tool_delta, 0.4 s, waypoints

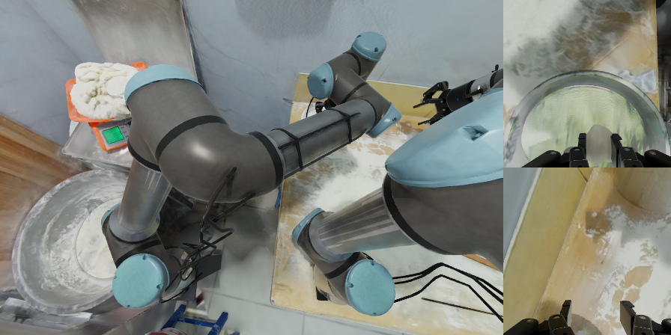R 558 566 424, -9 94 33, 22 34 -91, 54. L 277 645 453, 0 100 0, -98 0 20, 28. Camera 767, -2 92 38, 100 2 0

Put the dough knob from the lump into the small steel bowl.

R500500500500500501499 L476487520500500500472
